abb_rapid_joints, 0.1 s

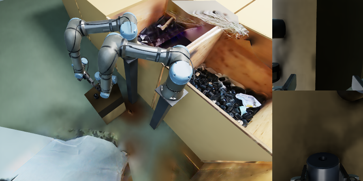R joints 39 -176 -82 -16 86 -61, -260 323 469, 7 0 -100, -18 98 -1, 47. L joints 52 -185 -71 -55 119 -60, -340 502 434, 13 -74 -67, -11 66 -75, 88. Camera -449 -400 1674, 31 38 -87, 78 -63 0
T_ROB_R: MoveAbsJ [39.5,-176.1,-81.6,-16.2,85.7,-60.6], vmax, fine, tool0;
T_ROB_R: g_MoveTo 46.7;
T_ROB_L: MoveAbsJ [51.8,-185.3,-71.2,-54.9,119.3,-59.9], vmax, fine, tool0;
T_ROB_L: g_MoveTo 87.6;

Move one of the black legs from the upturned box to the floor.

T_ROB_R: MoveAbsJ [39.5,-175.9,-81.9,-15.8,85.7,-60.7], vmax, fine, tool0;
T_ROB_R: g_MoveTo 6.3;
